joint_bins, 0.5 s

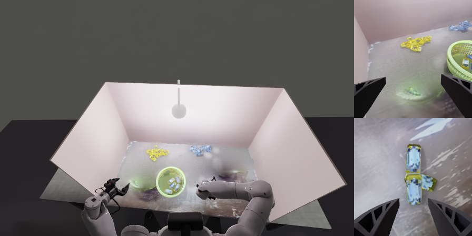R joints -13 -45 -27 -112 152 -28 -67, 339 -168 65, 21 -17 -96, -62 -79 1, 41. L joints 103 -73 -140 -113 14 35 -81, 366 411 229, 76 -31 -56, -39 -92 -3, 90. Camera -52 13 1322, 68 2 -73, 1 -100 -2

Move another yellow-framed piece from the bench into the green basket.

116 121 120 142 116 126 142 117 128 128 128 128 128 128 128 255
